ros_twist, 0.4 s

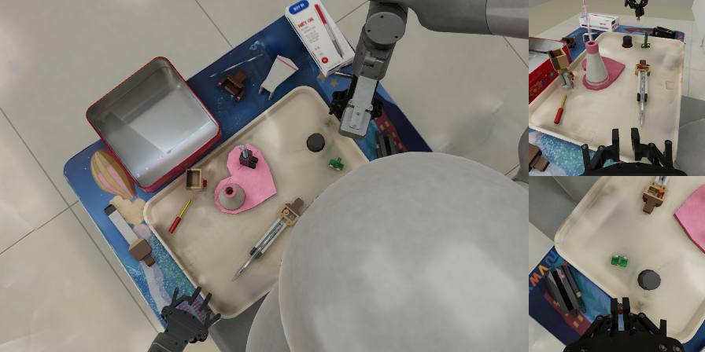R 241 -214 87, -32 36 -88, 75 66 0, 5. L 149 181 64, 38 -86 -34, -92 -40 0, 15. Camera 107 74 1241, 13 -9 -99, -59 -81 0

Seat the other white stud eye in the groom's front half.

right_twist: {linear: {x: -0.041, y: 0.104, z: 0.010}, angular: {x: -0.02, y: -0.01, z: 0.31}}
right_gripper: {position: 0.000}
left_twist: {linear: {x: 0.000, y: 0.000, z: 0.000}, angular: {x: 0.00, y: 0.00, z: 0.00}}
left_gripper: {position: 0.014}
